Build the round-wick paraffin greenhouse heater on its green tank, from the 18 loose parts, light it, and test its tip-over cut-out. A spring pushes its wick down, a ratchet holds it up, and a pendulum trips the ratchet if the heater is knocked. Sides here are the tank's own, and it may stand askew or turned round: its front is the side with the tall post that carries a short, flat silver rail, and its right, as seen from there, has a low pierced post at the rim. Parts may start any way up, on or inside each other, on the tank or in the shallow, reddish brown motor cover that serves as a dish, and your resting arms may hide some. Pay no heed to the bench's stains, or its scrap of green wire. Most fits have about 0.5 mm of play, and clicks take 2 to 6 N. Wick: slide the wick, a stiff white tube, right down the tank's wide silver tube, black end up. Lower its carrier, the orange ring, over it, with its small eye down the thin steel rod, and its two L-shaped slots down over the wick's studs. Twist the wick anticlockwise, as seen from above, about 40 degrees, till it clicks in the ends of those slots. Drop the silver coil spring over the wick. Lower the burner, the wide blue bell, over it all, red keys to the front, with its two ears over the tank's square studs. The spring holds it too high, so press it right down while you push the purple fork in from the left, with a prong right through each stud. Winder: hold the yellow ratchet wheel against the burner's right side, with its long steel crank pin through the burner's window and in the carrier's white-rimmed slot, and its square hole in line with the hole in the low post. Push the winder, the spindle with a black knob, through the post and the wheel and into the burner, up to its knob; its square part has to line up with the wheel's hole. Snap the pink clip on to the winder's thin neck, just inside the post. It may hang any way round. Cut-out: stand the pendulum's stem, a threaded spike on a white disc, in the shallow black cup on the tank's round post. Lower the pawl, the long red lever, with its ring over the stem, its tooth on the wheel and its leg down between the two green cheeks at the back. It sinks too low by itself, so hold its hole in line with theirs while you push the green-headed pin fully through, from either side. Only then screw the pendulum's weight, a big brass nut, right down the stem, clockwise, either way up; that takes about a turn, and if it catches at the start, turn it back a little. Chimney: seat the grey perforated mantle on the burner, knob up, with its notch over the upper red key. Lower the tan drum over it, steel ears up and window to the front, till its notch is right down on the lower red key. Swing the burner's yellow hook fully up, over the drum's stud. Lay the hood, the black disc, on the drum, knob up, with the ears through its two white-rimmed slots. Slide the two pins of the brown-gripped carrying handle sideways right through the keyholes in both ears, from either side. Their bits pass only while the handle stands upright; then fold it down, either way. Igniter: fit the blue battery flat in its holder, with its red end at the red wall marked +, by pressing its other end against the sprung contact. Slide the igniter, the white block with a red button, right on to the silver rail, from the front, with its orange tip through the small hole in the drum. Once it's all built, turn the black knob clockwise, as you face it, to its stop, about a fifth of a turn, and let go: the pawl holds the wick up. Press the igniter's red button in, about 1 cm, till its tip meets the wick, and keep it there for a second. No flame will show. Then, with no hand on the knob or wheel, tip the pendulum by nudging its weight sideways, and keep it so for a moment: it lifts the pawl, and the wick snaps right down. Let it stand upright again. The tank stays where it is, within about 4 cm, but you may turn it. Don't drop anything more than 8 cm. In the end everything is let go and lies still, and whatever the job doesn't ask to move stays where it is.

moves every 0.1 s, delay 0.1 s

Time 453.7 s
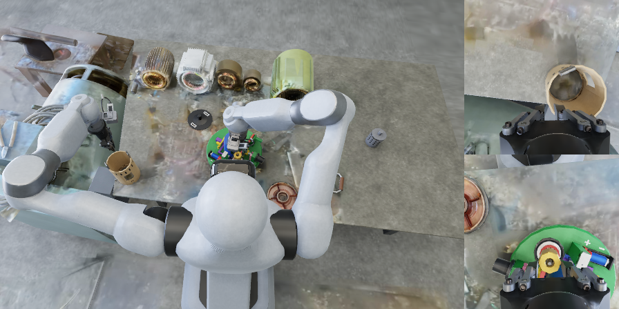C562 R511788398500600501402500519037e574655364 L377780399500600500520500402016e372677317

R499502499501550502490
R499501500501550502490e518520507
R498501500501550502490e518521507
R497503499500551502490
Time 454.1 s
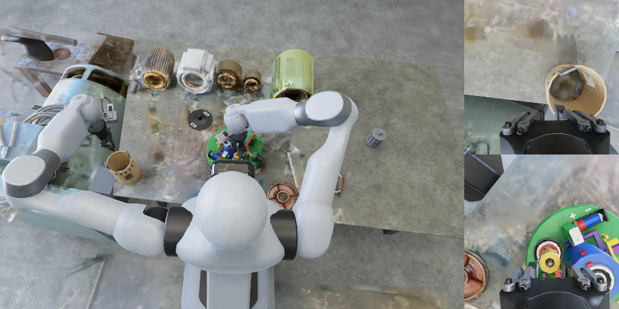C562 R512788400499600503453497588037e576658365 L377780399500600500520500402016e372677317

R497502500501550502490
R500502502502530500490
R501500502502514499490e481485494
R501499502
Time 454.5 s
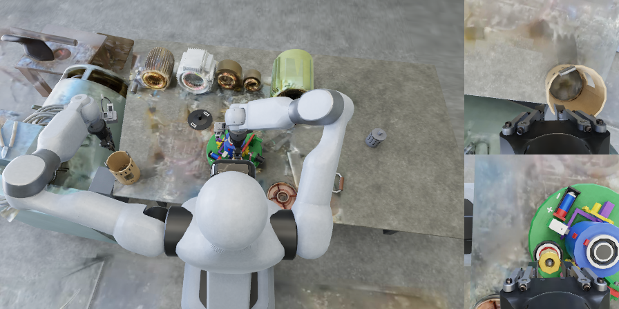C562 R512788401499600504494496600037e571653363 L377780399500600500520500402016e372677317

hold
R500500500
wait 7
R500500500500500500514
R500500500500500500510
R500500500500500500508
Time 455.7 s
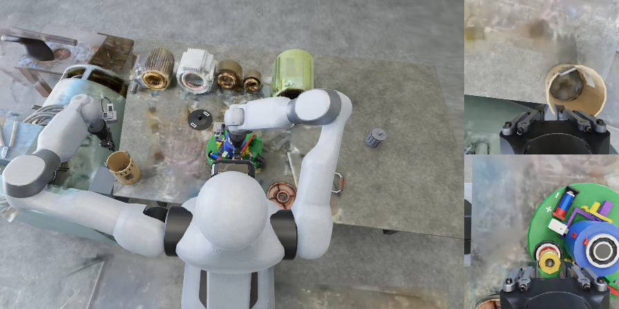C562 R512788401499600505495495600041e569652363 L377780399500600500520500402016e372677317

hold
hold
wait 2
R500500500499478499500
R500500500499455499500
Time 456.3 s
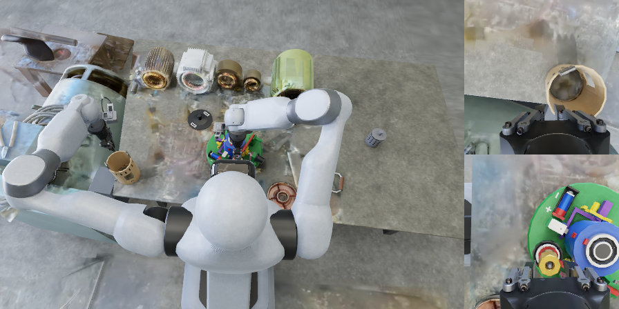C562 R512788401499600504487496599046e569651363 L377780399500600500520500402016e372677317

R502499501499450498500
R503500500499450497500
R502500500499450498500e508506504
R502499500499450498500e518511506
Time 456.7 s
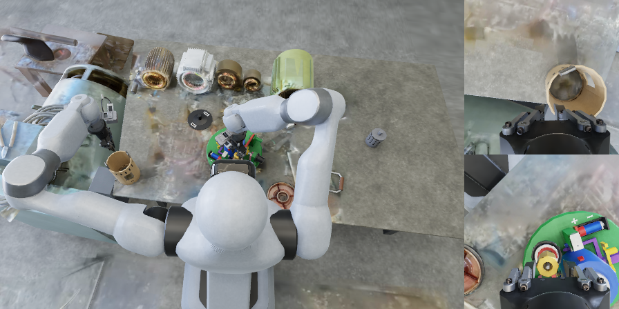C562 R510788399499600502422498563046e564648361 L377780399500600500520500402016e372677317

R499501497498450499500
R498501497498450499500
R500501499498450498500e518514507
R501500499499450498500e526520509
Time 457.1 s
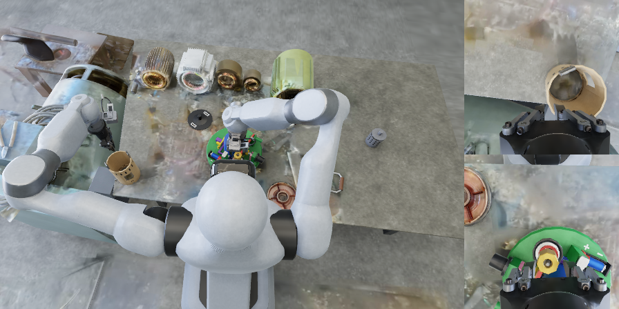C562 R511788397502600500402502479046e570652363 L377780399500600500520500402016e372677317

R497501497498450500500
R497501496498450499500
R498501497499473500460
R498501497499495501460
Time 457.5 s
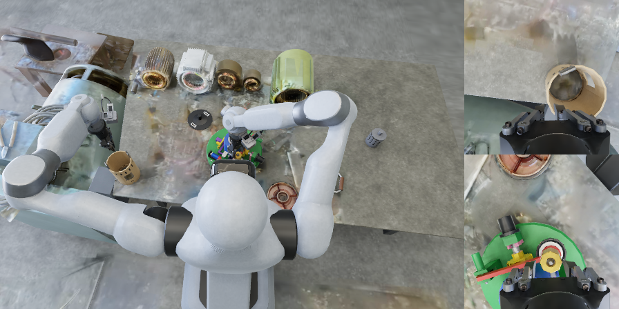C562 R512788395504600500433503426037e576658365 L377780399500600500520500402016e372677317

R499501499499500500463e497498500
R499500500500500500463e496498500
R499500500500500500463
hold
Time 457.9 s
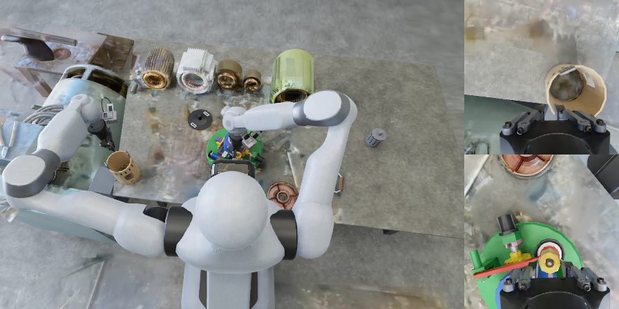C562 R512788395504600500433502426037e576657365 L377780399500600500520500402016e372677317

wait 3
R499501500500522501490
R500502500501545502490
R501502500502550501490
R500501500501550501490e506507503
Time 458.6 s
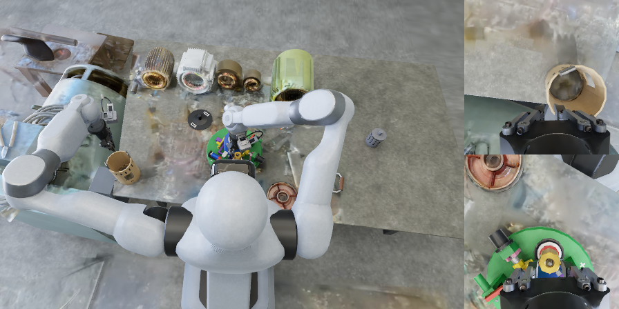C562 R511788396502600500408501462037e573654364 L377780399500600500520500402016e372677317

R500501500501550501490e516517507
R499501499501551502490
R499502499501550502490
R499502500501550502490
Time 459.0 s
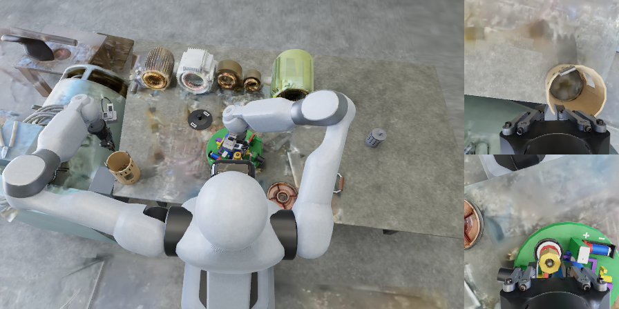C562 R511788398500600501407500538037e575657365 L377780399500600500520500402016e372677317

R498504499501550502490e517520507
R498503499501550502490e518521506
R498501499501550503490
R497502500502576504490e465465487
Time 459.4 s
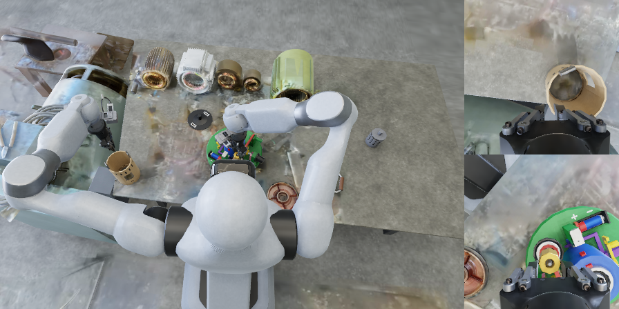C562 R511788400498600502448497585037e577659366 L377780399500600500520500402016e372677317

R501502502502556501490
R502502502502548500490e470475491
R507499504502535497490e474479492
R509501503501515496490e486491496
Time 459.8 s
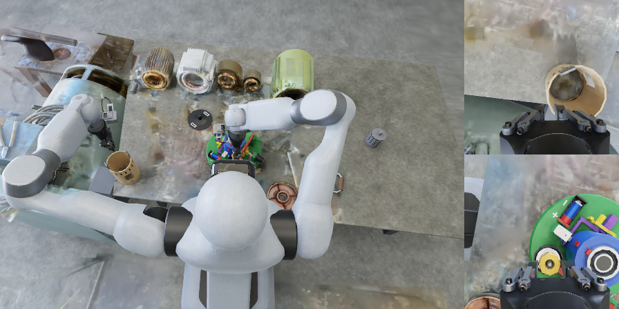C562 R510787400496600503486496599037e573654364 L377780399500600500520500402016e372677317

R500500500500500500490
R500500500500500500490
hold
hold
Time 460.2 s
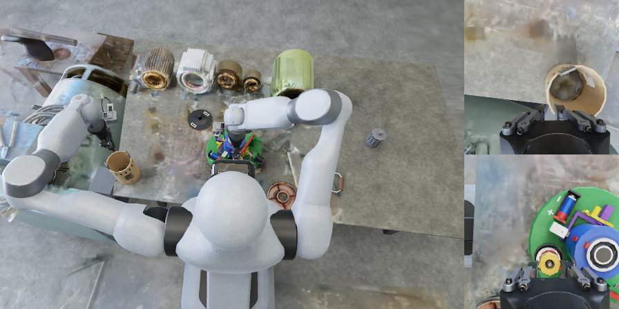C562 R511787401498600504494496600037e570652363 L377780399500600500520500402016e372677317

hold
hold
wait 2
R500500500500480499490
R500502500500460499490
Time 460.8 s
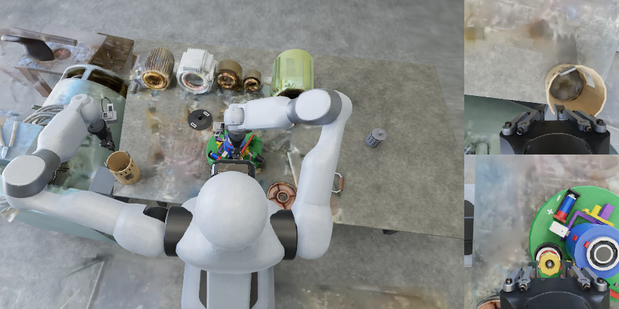C562 R511787401498600504487496599037e569651363 L377780399500600500520500402016e372677317

R501502499499455499490
R502501498499455498490
R501500499500455498490e507505503
R501499500500455499490e516510505
